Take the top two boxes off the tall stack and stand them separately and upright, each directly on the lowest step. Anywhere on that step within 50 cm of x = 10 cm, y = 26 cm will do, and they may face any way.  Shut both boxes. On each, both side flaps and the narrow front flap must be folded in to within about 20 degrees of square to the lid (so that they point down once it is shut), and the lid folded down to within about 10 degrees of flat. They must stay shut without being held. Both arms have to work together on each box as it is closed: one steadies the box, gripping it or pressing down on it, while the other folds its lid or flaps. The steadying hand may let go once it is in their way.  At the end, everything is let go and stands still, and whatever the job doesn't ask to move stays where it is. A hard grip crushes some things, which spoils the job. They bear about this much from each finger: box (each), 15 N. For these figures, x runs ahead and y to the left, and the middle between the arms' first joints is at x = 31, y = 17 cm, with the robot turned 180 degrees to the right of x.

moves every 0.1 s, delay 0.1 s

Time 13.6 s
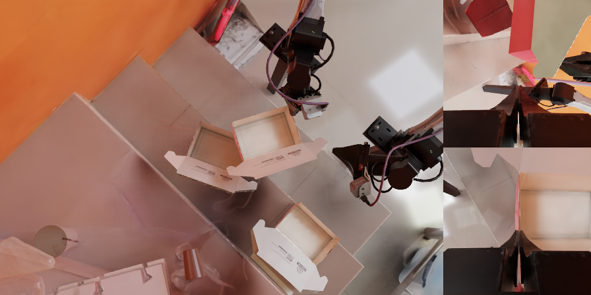C583 R558818317513566426407483469001 L585815290407536510476423559000

R511498500500496496500 L495494494497499503500
R507497500500497497500 L497495497498500502500
R503497499 L498497498
R500497499
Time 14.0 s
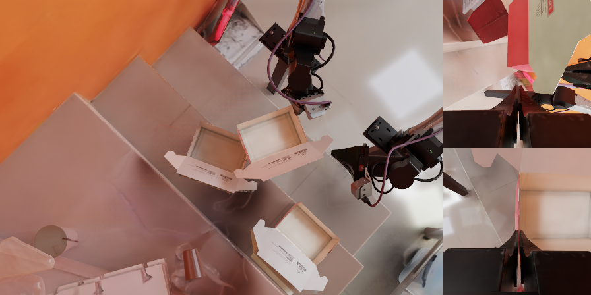C583 R561818317519566427408486464001 L584813289406534507478424561000

R498497498
R498497498
R498497498
R498497498
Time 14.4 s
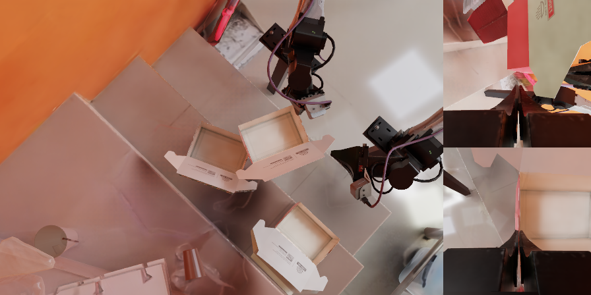C583 R561818317520566428408487463001 L584814289406534508477424560000

R498496498
R498497498
R499498499
hold
hold
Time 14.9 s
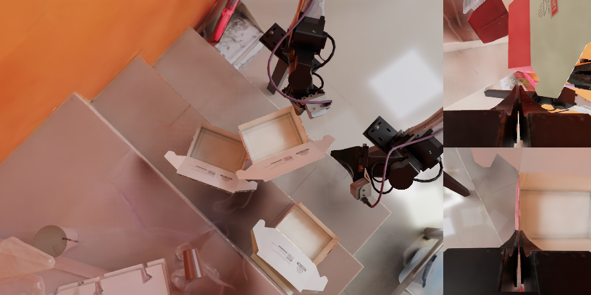C583 R561817317520565427408487463001 L584814289406534508477424560000

hold
hold
hold
hold
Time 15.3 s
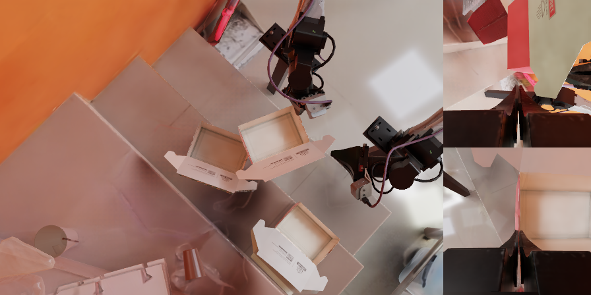C583 R561817317520565427408487463001 L584813289406534507478424561000

hold
L496493513
L491486526
L491486524
L489485518500494499500
L486486512501490498500
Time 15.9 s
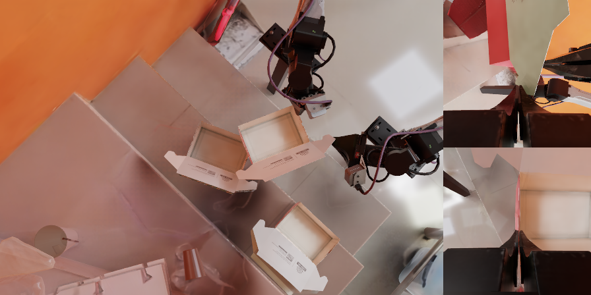C583 R561817317520565427408487463001 L581809298407533515484424563000

L475488511501491498500
L467489504502491498500
L461494489501489499500
L460493481500490502500
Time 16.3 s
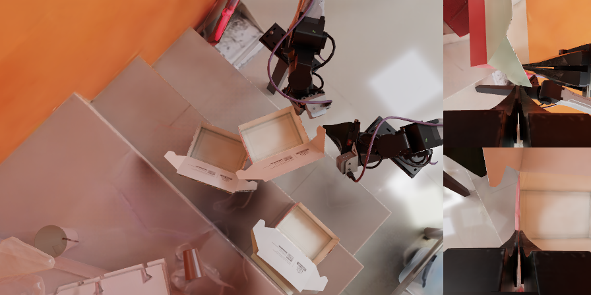C583 R561817317520565427408487463001 L575806305408537516480424562000

L469490480499491505500
L478486484499494507500
L487486488499495507500
L491485490498496507500
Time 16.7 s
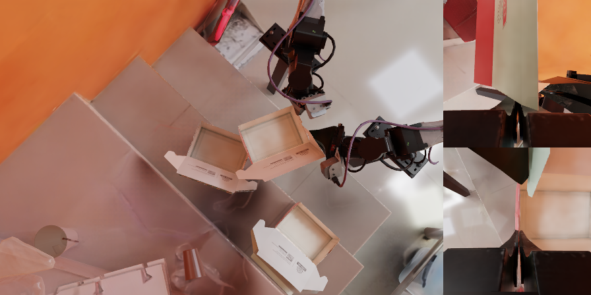C583 R561817317520565427408487463001 L567809302409540512475425561000

L507487496499496506500
L521489501499496505500
L531492490499496505500
L536505478500496501500
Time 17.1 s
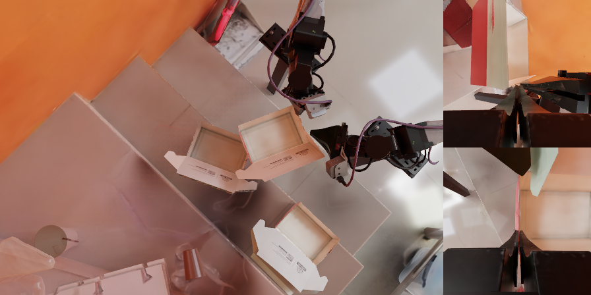C583 R561817317520565427408487463001 L569803302406533510480424562000

L537522470502498495500
L529527485502503493500
R502500503499496500500 L531525495503503494500
R505500506499493500500 L535522498502502496500
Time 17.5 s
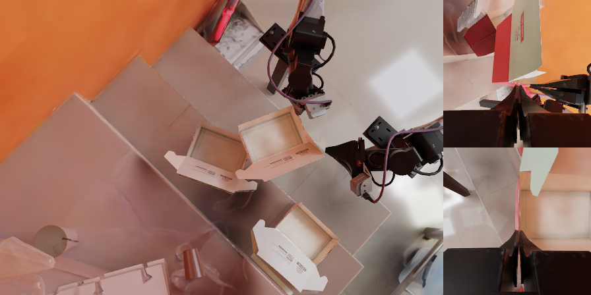C583 R561817317520565427408487463001 L578802289405532500474424560000

R506501506500492500500 L533520496502499497500
R511502509500488500500 L531521493503502492500
R514503512501484500500 L529524493506507486500
R515503515501482499500 L520523490509508482500
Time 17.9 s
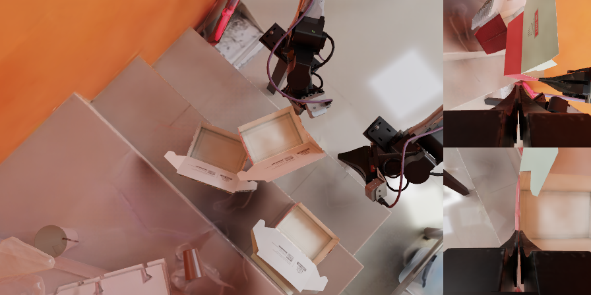C583 R561817317522565427410485460001 L587804284406534494469425559000

R516502516501481499500 L510516494508511482500
R517501516501480498500 L500514502508512484500
R518500516500479498500 L498513501508510484500
R518499515500479498500 L496512499509508484500
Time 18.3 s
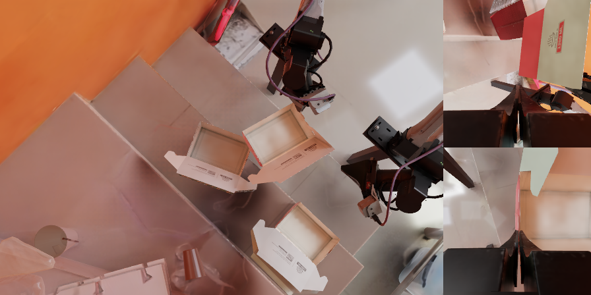C583 R563818320531566432416485448001 L589808277414551503458427554000

R519499514500479498500 L496512495509506482500
R519498514500479498500 L498513492509504482500
R518498514500480497500 L500513491509504481500
R517499514501480497500 L502512490510504482500
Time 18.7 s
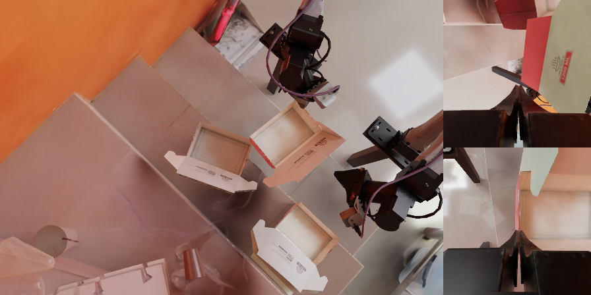C583 R566818323540566436425483436001 L584810273423563513451429550000

R518500514501480496500 L503512490511504481500
R518500514501479496500 L506513490513504481500
R518499515501480496500 L509513491514504481500
R518498514501480496500 L509512492515505482500
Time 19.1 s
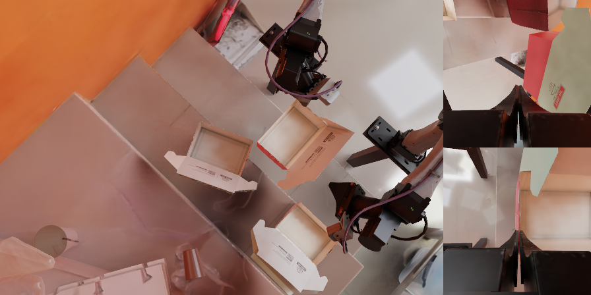C583 R568818324548567443436483425001 L581811265433572521442433547000

R519498514501480495500 L510512494517505482500
R517498513501484495500 L497510503517508482500
R514498512501489494500 L485509513517511482500
R513497511501493494500 L486507519515511485500
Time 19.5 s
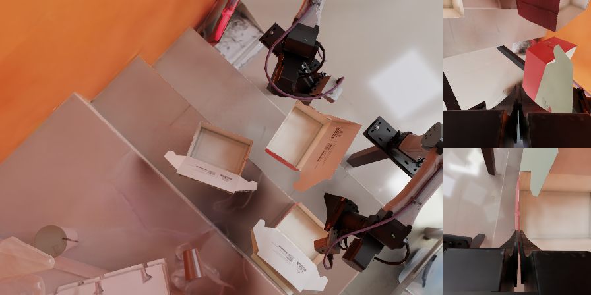C583 R569819325555568451448483417001 L577813258444577532436436542000

R512496510501495494500 L486499528512508488500
R512496509501496494500 L488490531509503490500
R512496509501496494500 L490487527507500491500
R510496508501497494500 L488487529507499492500
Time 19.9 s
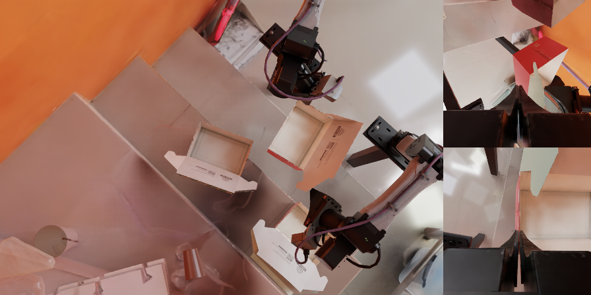C583 R570819326557567453450483415001 L568812263451577541438437546000

R507497506501498496500 L490490530508497490500
R504497503 L494492534508497490500
R502499501 L499492538508497491500
L508495538507496491500
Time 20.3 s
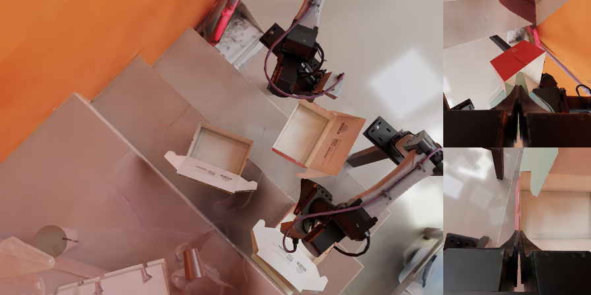C583 R572818327561565455451486414001 L561807271453577543438437546000

L515495536505496493500
L518496529503496494500
L516498521502497496500
L507500499502497496500
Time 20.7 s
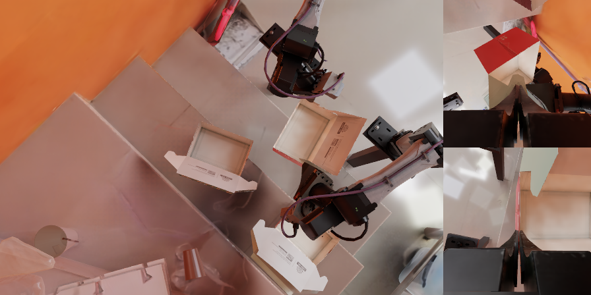C583 R573818328561565455451486414001 L563805280455577545435437543000

L500501482502498495500
L506493473499495497500
L518488469496493498500
R500501499 L533484475495491498500
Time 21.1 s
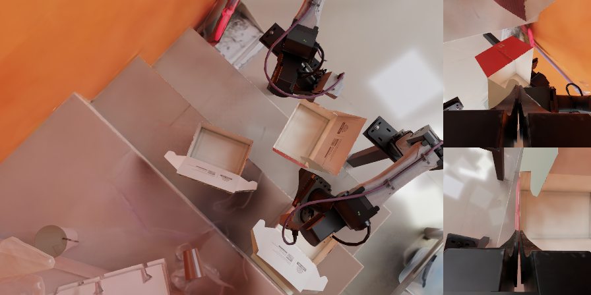C583 R573818328561565455451486414001 L560803274450577540436436542000

L531484485495494498500
R508511492 L535487487493495501500
R517520485 L540493486492494502500
R522530478 L546502481491493502500
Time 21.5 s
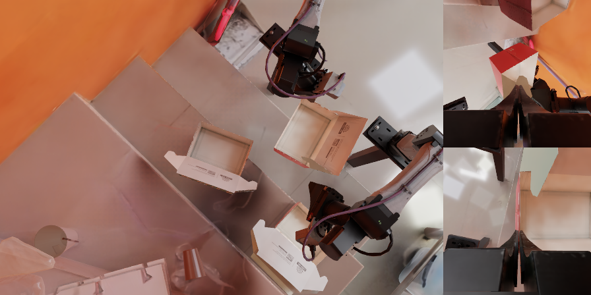C583 R575819327563564456452487413001 L567799265445578531434437541000

R513527477500504502500 L538507485493494500500
R510526471498506502500 L534510483491495499500
R511528467498507503500 L534512481489495498500
R517534466498506502500 L540513478487494498500
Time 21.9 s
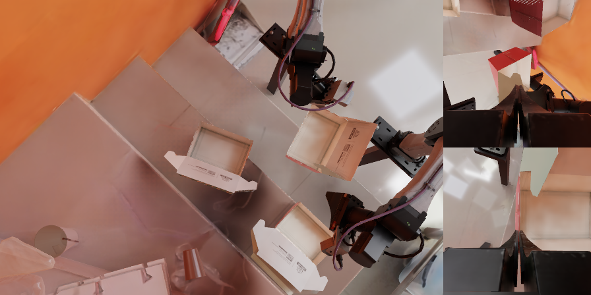C583 R582826324564564459455488412001 L577799258441578519432439540000

R511526471498506503500 L532510483489495498500
R508527469496507503500 L530512487487497497540
R509527468495507503500 L530516488487498495540
R512533469495506502500 L534520487486497493540
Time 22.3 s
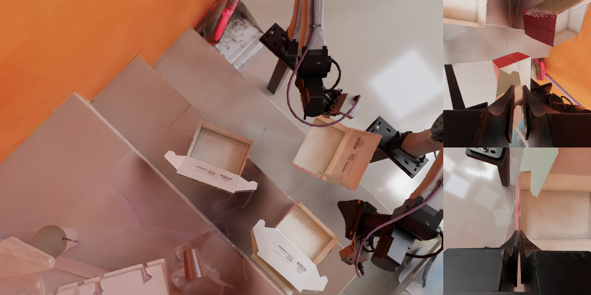C583 R588835318564566460454491412001 L586801252440580506429444542025

R512539471496507502500 L533524489487499491513
R510539470494509502500 L530529495489502490508
R510539470493510502500 L528533499491504489500
R507528473492509502500 L524527500494504490500
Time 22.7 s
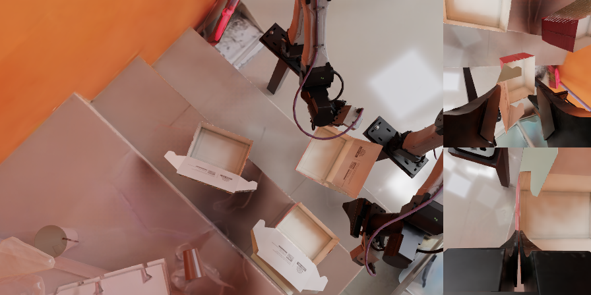C583 R594848314563568461453493412001 L594807249445584496425453547051

R505527473491509501500 L522530503493504490500
R505530473491509501500 L521535506492505489500
R505539476493509501500 L523544511492505488500
R503530480493508501500 L519534508493504490500
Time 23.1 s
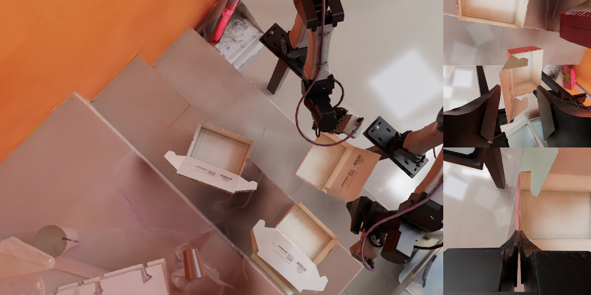C583 R597859310560568458449493414001 L599816249452588493423462552051

R502526479491508501500 L516535508492505491500
R502526477490508501500 L515537509491505491500
R502535480491509501500 L516545513491505489500
R500528485492508501500 L514536510493504491500
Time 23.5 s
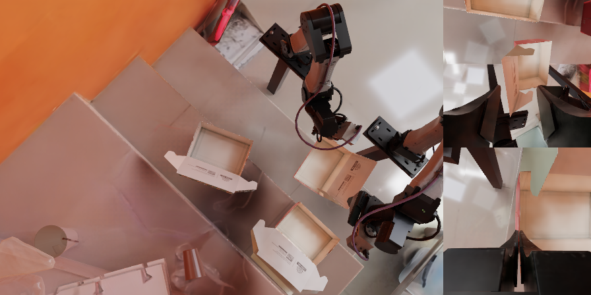C583 R598871307558568456445493417001 L603827253459591490423471557051

R500525485491508501500 L513536507491504491500
R500523481490508500500 L514539507490504491500
R500532483492508501500 L516545512490505490500
R499524484492508501500 L514536508492503491500
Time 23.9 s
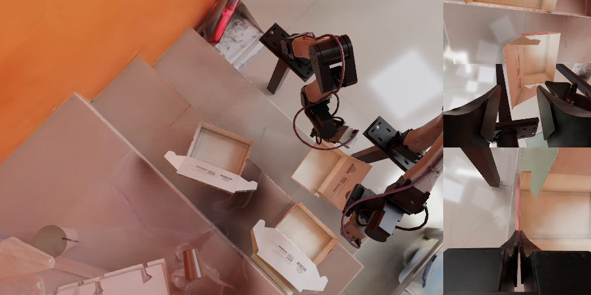C583 R599883307556569454442493419001 L605838257465593487424480562051

R501519479490508500500 L513535505491503492500
R502518475488508500500 L513538504490503492500
R502527478490508500500 L516546509490503490500
R500521483492507500500 L515537507492502492500
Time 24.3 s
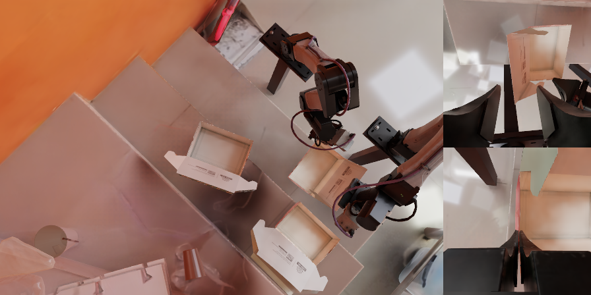C583 R600893306554569452439492421001 L608850260471594483426489567051

R499519484492507500500 L513536503491501493500
R499520483491507500500 L513539501491501493500
R499526485492507501500 L516546506493501492500
R497522490494506501500 L516540506494500492500
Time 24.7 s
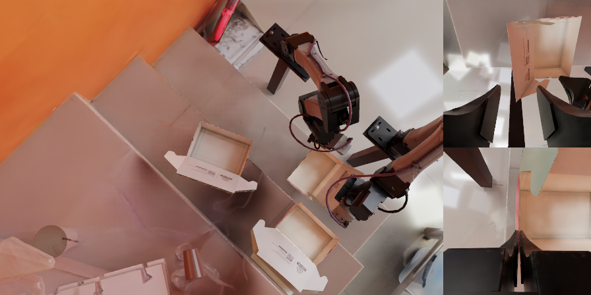C583 R601902303553568449437491423001 L610861262475594478429497570051

R497516491494505501500 L513533502494499494500
R496512490493505501500 L510528499494498496500
R495513491494505501500 L512527501495497496500
R494513495495504502500 L513525504496497496500
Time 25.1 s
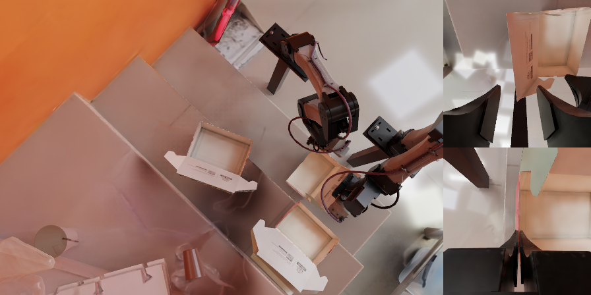C583 R601909302552567447436491424001 L611870263479595475430503571051

R494510495495504502500 L512521504496497497500
R494508496495504502500 L512518504497497497500
R494507496496504502500 L513516505498497496500
R494507497496504502500 L514515506498498496500
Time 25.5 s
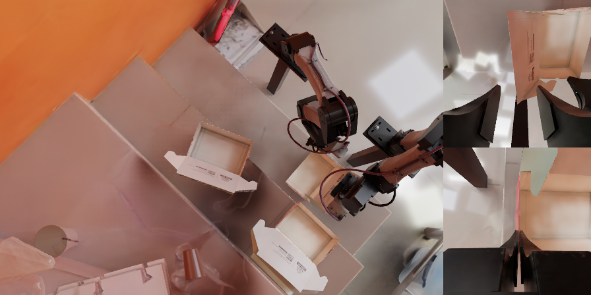C583 R601912301552567447435490424001 L612876263479594473430505571051

R494507497496504502500 L515515507499498495500
R493508499497504502500 L516515508499498495500
R493507500497504502500 L515513508499498495500
R492506500497504502500 L515510509499497495500
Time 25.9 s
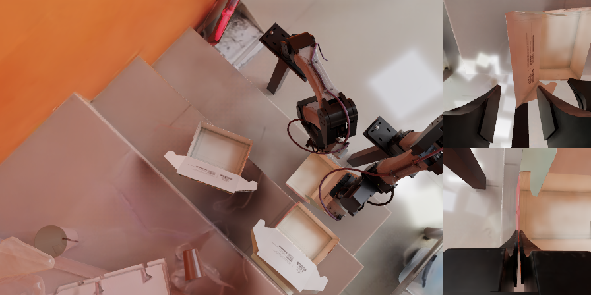C583 R602914300552566446435490424001 L612878263479594472430506571051

R492505501497504502500 L515507508500497496500
R492504501498504502500 L516507508500497495500
R492504501498504502500 L517507509501497495500
R492504501498504502500 L518507510501497495500
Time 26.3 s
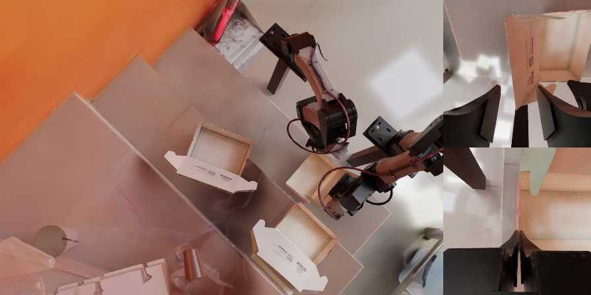C583 R602914300552565446435489425001 L611879263478593470430506571051

R493503501498504502500 L516506508501498495500
R494502501499503502500 L510503504501498497500
R495502502500502502500 L504501501
R497502502 L502500501
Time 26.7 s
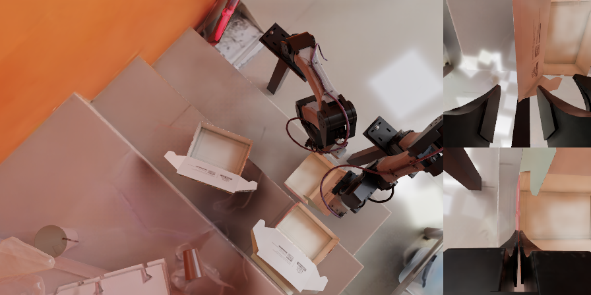C583 R600914299551564442433487427001 L615880265482594471429508570051

R498502502 L501500501
R499502502 L501500502
R499502502 L501500502
R499502502 L501500502
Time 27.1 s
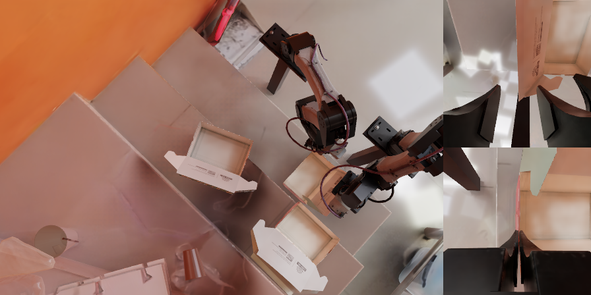C583 R600914299550564442433486427001 L615880265483594470429509569051

R499502502 L501500501
R499502502 L502501501
R499502502 L501501502
R499501502 L501500502
R499501502
R499501502
R499502502
R500501501 L500510498499500500500
R501500500500500500500 L500519495498499500500
L501527494
L496527488495499502500
L492523481492499504500
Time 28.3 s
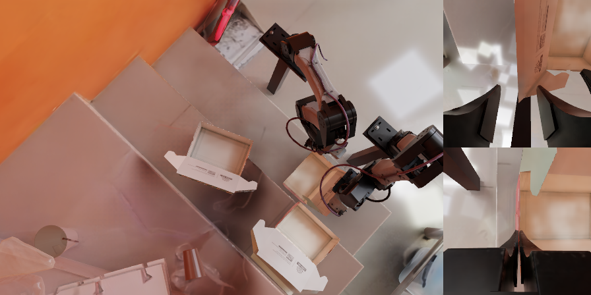C583 R600914299550564442433486427001 L619887268488596475429509570051

L490521478490500504500
L490518477489500504500
L491517476489501503500
L491516475490501503500
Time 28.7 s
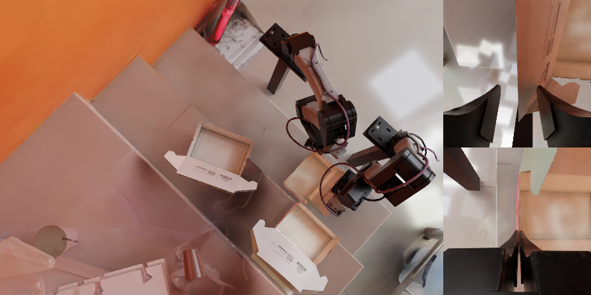C583 R600914299550564442433486427001 L620896267490596474428512569051

L492516474490501503500
L491516474490501503500
L491516476490502502500
L490515478491502502500
